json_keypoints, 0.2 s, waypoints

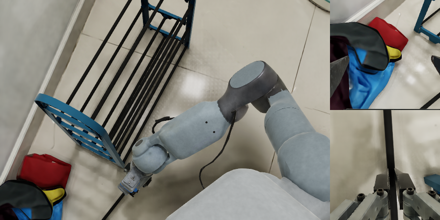R 283 54 46, 2 27 -96, 96 27 9, 8. L 302 333 234, 77 -23 -59, -27 -96 1, 101. Camera 106 47 1455, 22 -16 -96, -59 -81 0
{"right": {"points": [280.9, 21.2, 161.7, 269.2, 50.2, 44.9, 296.4, 57.9, 47.6]}, "left": {"points": [209.6, 360.5, 305.1, 286.0, 274.9, 234.9, 319.0, 391.7, 233.5]}}

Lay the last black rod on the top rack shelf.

{"right": {"points": [297.4, -45.2, 238.3, 304.7, -8.8, 123.7, 322.9, -2.0, 128.8]}}
